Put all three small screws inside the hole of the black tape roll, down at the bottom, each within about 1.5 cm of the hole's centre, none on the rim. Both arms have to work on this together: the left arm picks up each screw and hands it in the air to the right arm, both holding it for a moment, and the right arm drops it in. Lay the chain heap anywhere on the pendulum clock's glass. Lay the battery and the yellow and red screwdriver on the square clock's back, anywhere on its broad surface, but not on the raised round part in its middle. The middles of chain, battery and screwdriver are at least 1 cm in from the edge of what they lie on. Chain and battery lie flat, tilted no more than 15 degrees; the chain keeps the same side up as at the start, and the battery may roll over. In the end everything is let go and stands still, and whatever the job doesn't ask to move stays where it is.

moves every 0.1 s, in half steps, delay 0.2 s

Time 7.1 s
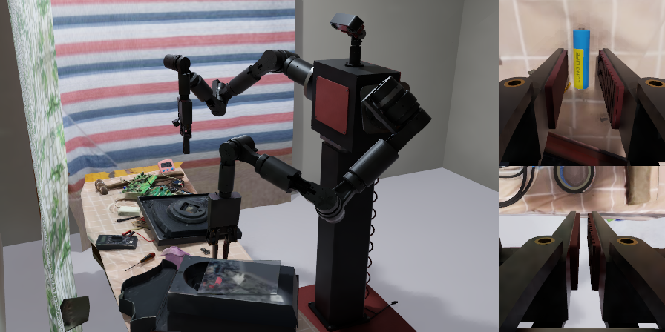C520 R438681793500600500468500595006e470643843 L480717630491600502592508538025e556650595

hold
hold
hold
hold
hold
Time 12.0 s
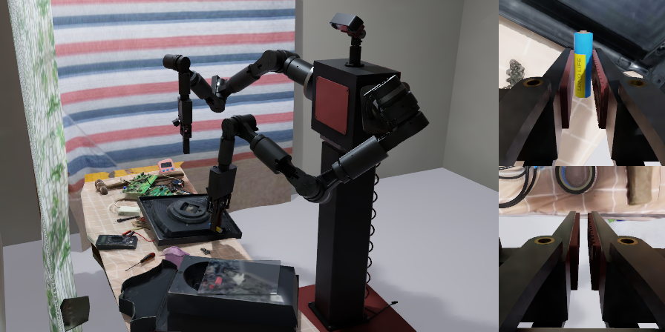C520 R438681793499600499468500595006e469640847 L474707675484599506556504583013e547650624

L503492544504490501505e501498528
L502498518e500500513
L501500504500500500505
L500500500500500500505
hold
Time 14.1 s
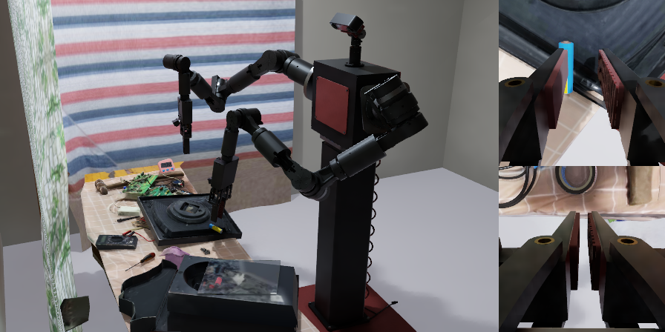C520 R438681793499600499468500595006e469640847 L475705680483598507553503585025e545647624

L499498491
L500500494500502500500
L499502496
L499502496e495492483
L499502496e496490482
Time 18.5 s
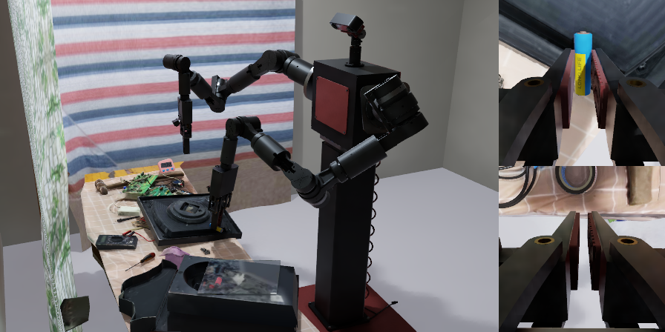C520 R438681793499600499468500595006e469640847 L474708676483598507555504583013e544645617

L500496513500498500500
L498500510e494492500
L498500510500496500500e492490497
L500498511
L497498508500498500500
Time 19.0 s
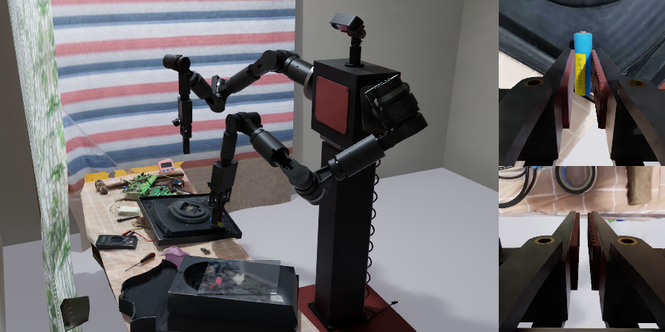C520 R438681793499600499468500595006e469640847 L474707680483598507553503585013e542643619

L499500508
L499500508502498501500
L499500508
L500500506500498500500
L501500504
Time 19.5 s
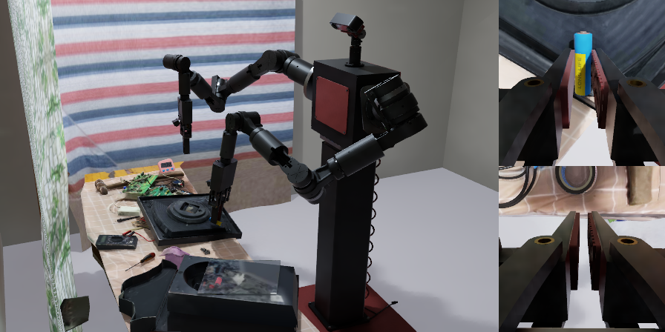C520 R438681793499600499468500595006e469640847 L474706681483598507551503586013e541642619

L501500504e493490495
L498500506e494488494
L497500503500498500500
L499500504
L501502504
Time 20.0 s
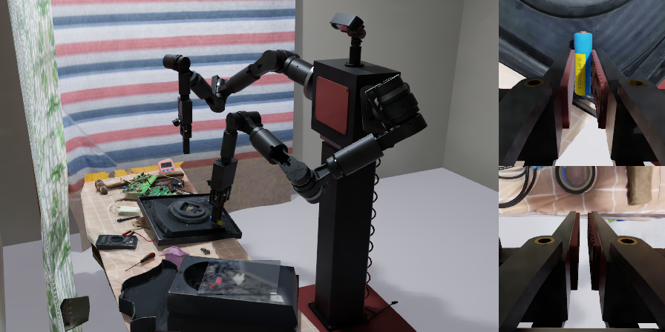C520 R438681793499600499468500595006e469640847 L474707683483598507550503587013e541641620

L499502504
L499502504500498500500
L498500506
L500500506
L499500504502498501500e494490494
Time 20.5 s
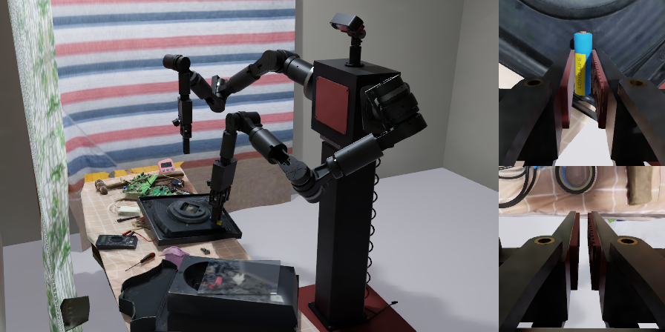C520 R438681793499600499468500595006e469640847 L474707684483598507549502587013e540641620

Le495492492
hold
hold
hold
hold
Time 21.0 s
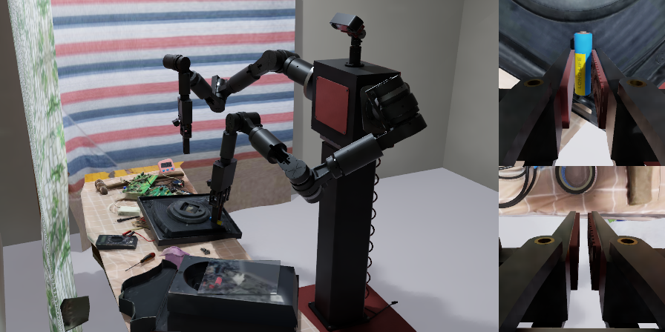C520 R438681793499600499468500595006e469640847 L474707684483598507548502588013e540640620

hold
L499506502
L497512501
L499514502
L497512501
L498510499
L500508500
L500504500500500500518
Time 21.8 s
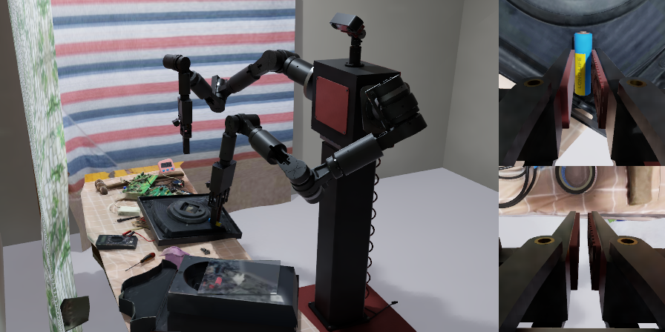C520 R438681793499600499468500595006e469640847 L473709685482598508548502588013e540640620

L500502500500500500518e495492496
L500502500500500500514
L501500498498500499505
hold
hold
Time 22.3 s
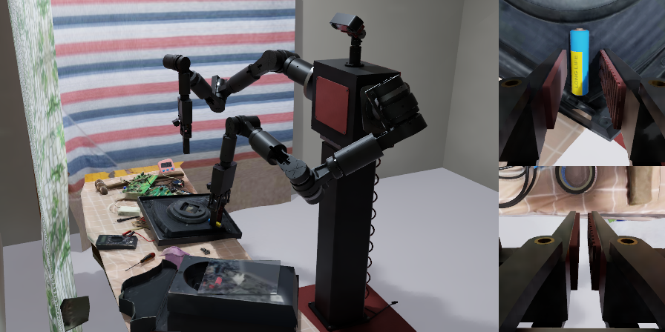C520 R438681793499600499468500595006e469640847 L473710685483598507548502588027e540640620

hold
L503488499
L504478499
L504476499
L503474499
L503472497
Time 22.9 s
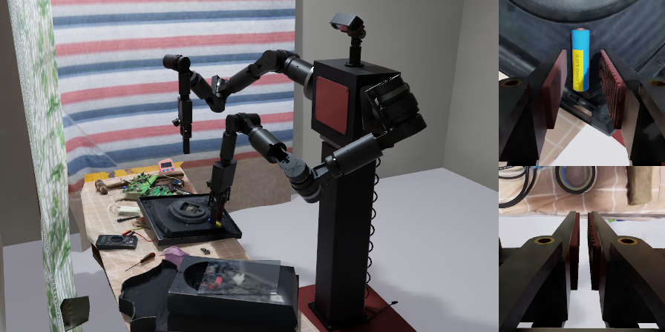C520 R438681793499600499468500595006e469640847 L474707685483598507548503588027e539639619

L505472498
L505472498
L504472499
L503474499
L502486501
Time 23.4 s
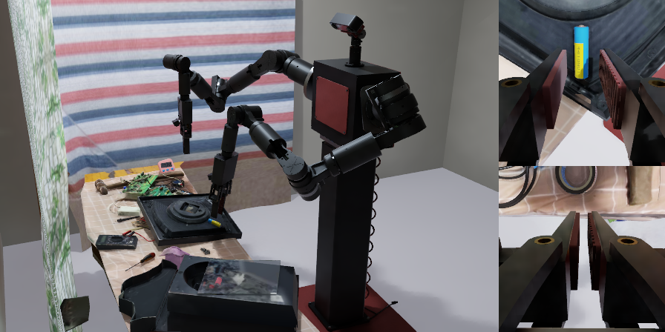C520 R438681793499600499468500595006e469640847 L475700684483598507548503588027e538637619

L500496500
hold
hold
L493500495502494501500e499498497
L469500480504478499500e498494493
L440502459508458501500e493488491
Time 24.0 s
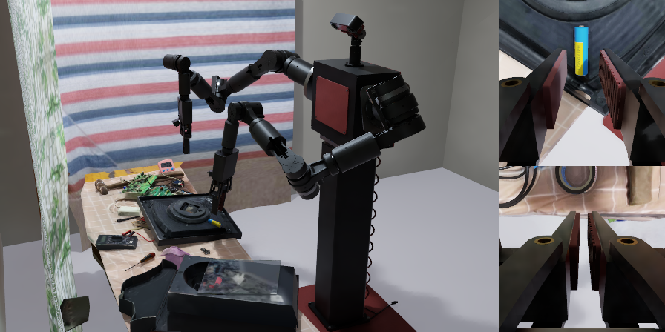C520 R438681793499600499468500595006e469640847 L474698683483598507544502590027e537635618

L414504437510438502500e493484485
L397504414512426502500e489480483
L389502396516416504500e490476480
L388502381518412504500e489476477
L394502370518412504500e490474480
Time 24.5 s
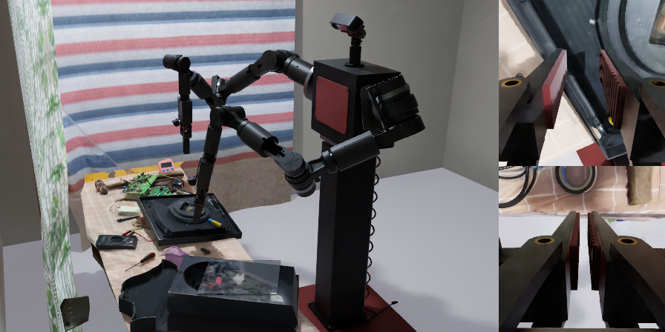C520 R438681793499600499468500595006e469640847 L453699667477597506489491599027e535632615

L409500369518416504500e490476481
L424500375515424505500e492476480
L443502392513438505500e493480485
L460502415509454503500e496484488
L477500447506472502500e496490494
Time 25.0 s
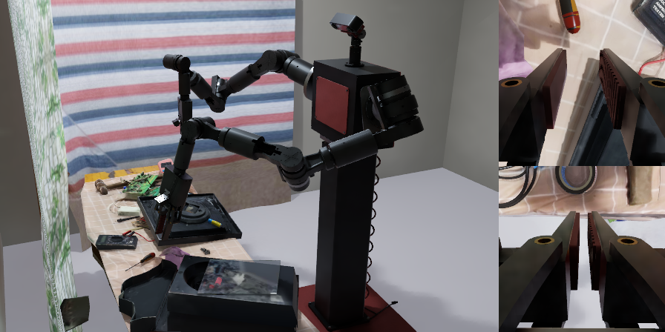C520 R438681793499600499468500595006e469640847 L431700636470595502427476564027e534627610

L491498478502490501500e499496497
L498498495
hold
hold
hold
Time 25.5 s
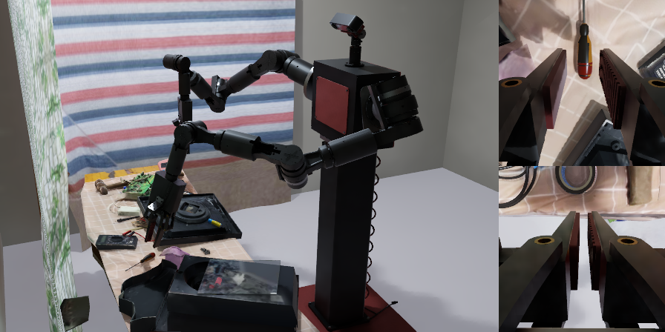C520 R438681793499600499468500595006e469640847 L428700629469595501420474554027e533625610

L495524509e500504513
L486568521500502500500e498510535
L487580523e498512542
L497546514e499508525
L501510504
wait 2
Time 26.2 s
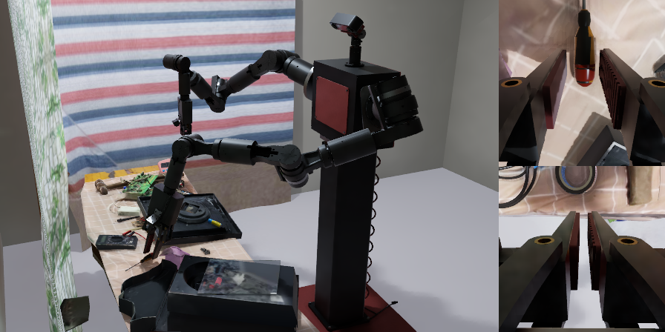C520 R438681793499600499468500595006e469640847 L425712632469595501420474554027e533627615

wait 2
L500506500
L497512501
L496514501
L497514501
L497510501
L497506501
L497502501500502500494
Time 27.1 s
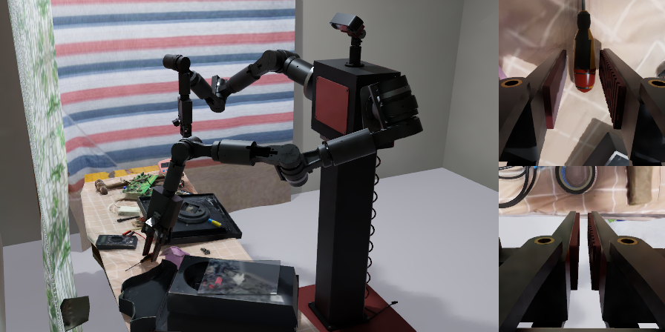C520 R438681793499600499468500595006e469640847 L424714631469595501420473554027e532626616

L499502502500502500494
L500502500500500500494
L500500500500500500488
L500500500500500500488
L500500500500500500490
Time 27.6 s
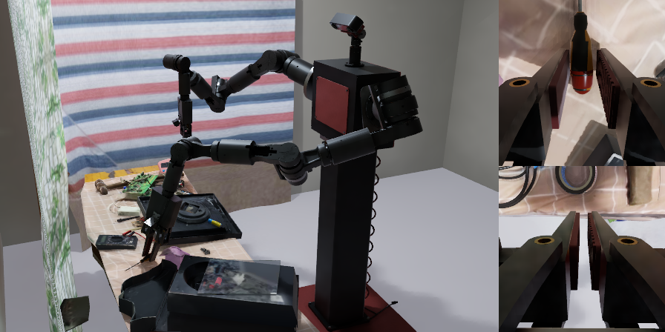C520 R438681793499600499468500595006e469640847 L424714632469595501421473555018e532626617

L500500500500500500490
L500500500500500500494
L500500500500500500494
L504490501500500500494
L508478501500500500504
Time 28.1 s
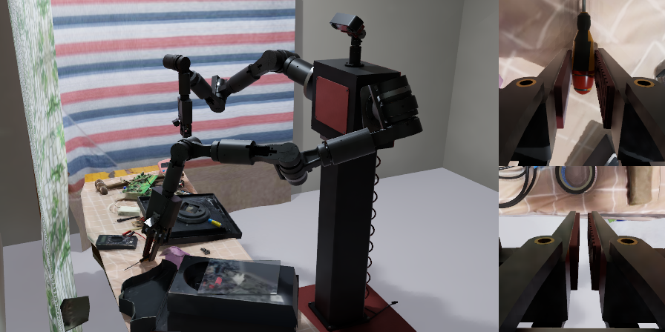C520 R438681793499600499468500595006e469640847 L424714632469595501421473555018e532626617

L508472503
L503470497
L501472498
L503472499
L503470499
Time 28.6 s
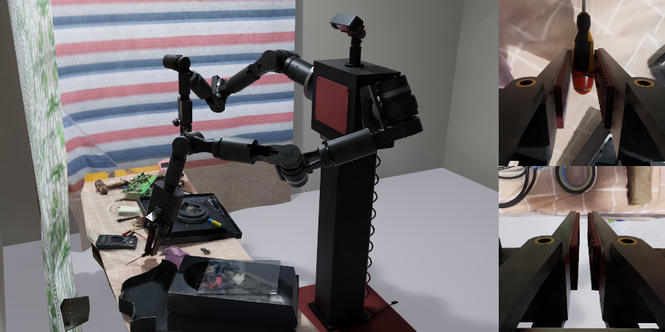C520 R438681793499600499468500595006e469640847 L426709632469595501421474555018e532626614

L503468499
L503468499
L500474500
L500488500
hold
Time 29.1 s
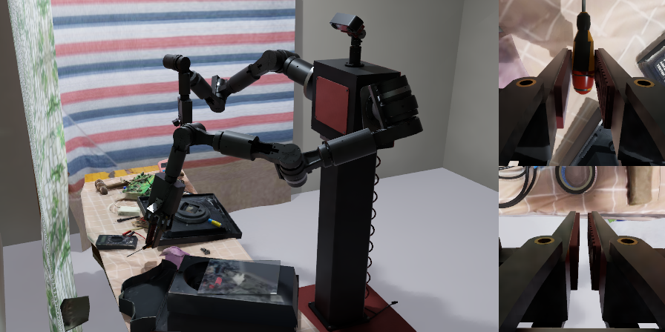C520 R438681793499600499468500595006e469640847 L427702632469595501421474555018e532625612

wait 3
L500498500e500500500
L502500507500506500500e500500500
L503502514498516499500e500500500
L507502517496522499500e499500502
L511502523496526499500e501502503
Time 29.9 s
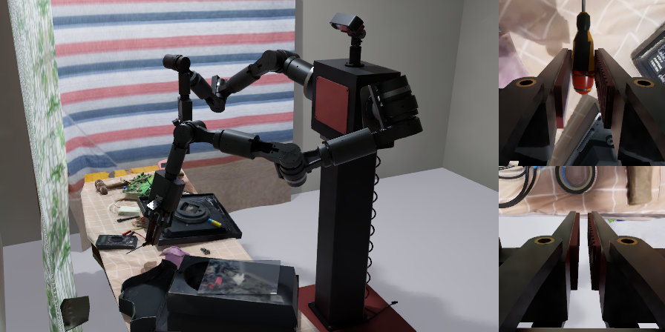C520 R438681793499600499468500595006e469640847 L427701633469595502424474559018e532625611

L512502530496532499500e502504501
L513502535496538499500e501504503
L516502538496542499500e501504503
L517502540498544499500e502504501
L520502545497548501500e502504501
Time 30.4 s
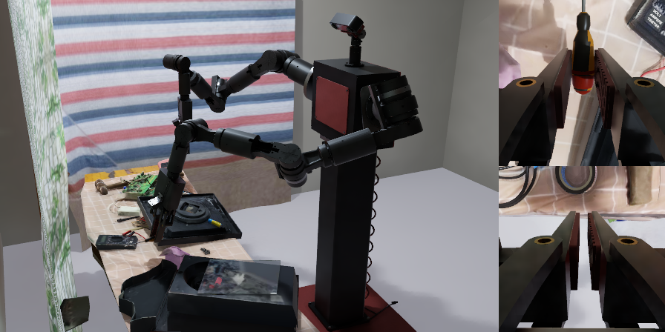C520 R438681793499600499468500595006e469640847 L430701640471596507447478582018e532625612

L522502546496550501500e502504501
L522502544495552502500e501504503
L522500544497550503500e501506503
L524500545499550504500e501506503
L524500545499550504500e501504503
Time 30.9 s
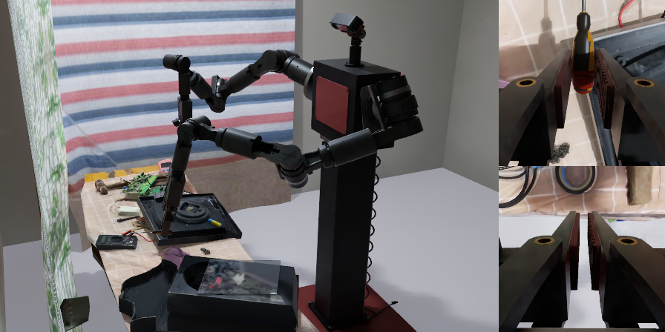C520 R438681793499600499468500595006e469640847 L435701652475596516492481598018e533626612

L523500542499550504500e501504504
L524498540499546504500e501504504
L522498540500542506500e502504501
L519498535500540506500e503504499
L519498528501534504500e502502501
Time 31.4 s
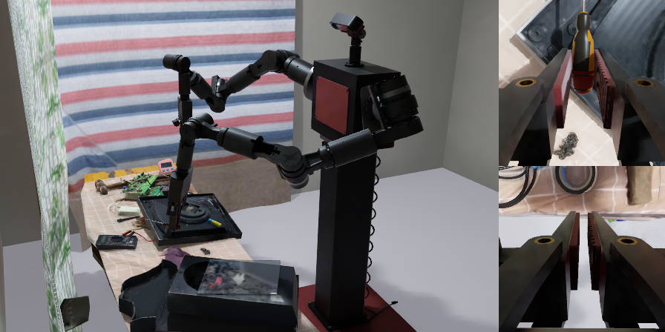C520 R438681793499600499468500595006e469640847 L441701663480595525537484592018e533627613

L516498525501528504500e501502503
L512498519501524504500e501502503
L510498514499518502500e499502502
L505498508499510502500e499500502
L502500505e501502498
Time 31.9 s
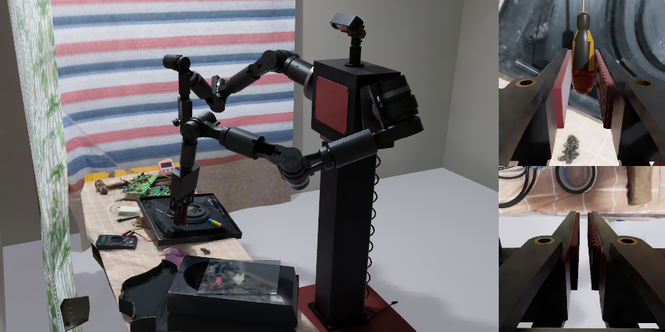C520 R438681793499600499468500595006e469640847 L445701669484594529560486579018e534628613

hold
hold
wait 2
L500510500
L497520501
L497522501
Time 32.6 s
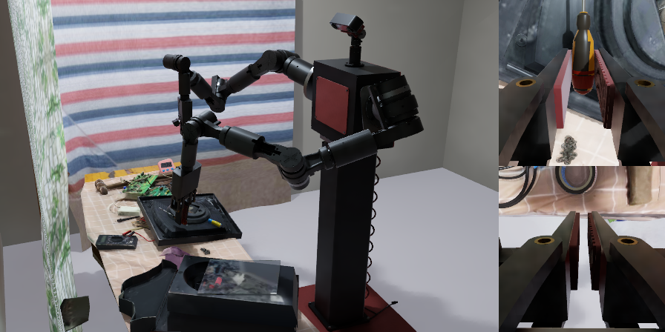C520 R438681793499600499468500595006e469640847 L445701670483594529561486578018e534628613

L497520501
L498516499
L498514499
L500510500
L500508500
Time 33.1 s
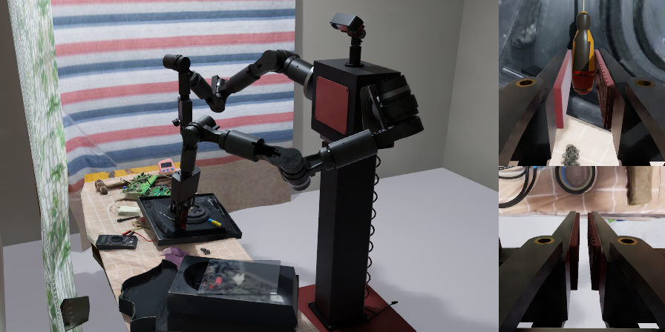C520 R438681793499600499468500595006e469640847 L444705670483594530561486578018e534629614

L498504499500500500514
L500502500500500500511
L500500500500500500508
hold
hold
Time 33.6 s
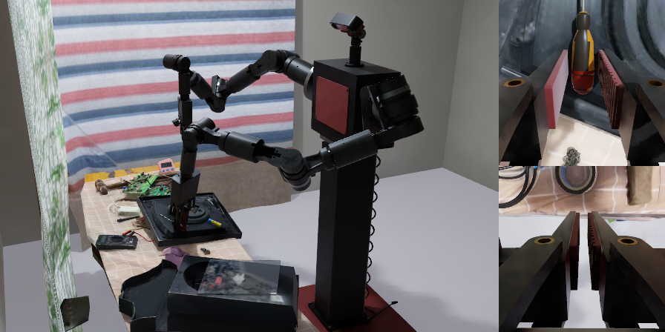C520 R438681793499600499468500595006e469640847 L444706670484594530561486578025e534629614

hold
L501488496
L505478493
L504476495
L503476492500500500511
L503474491500500500511
L503472491500500500509
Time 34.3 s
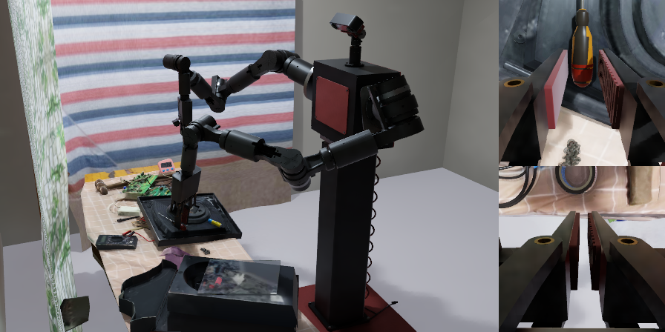C520 R438681793499600499468500595006e469640847 L446703668484594529561486578027e534629613

L503472491
L503472492
L503472492
L505470491
L502482494
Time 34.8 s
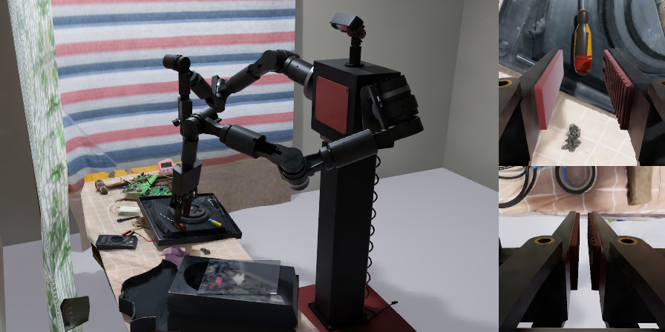C520 R438681793499600499468500595006e469640847 L447696666484594529561486578033e534627610

L501494498
hold
hold
hold
hold
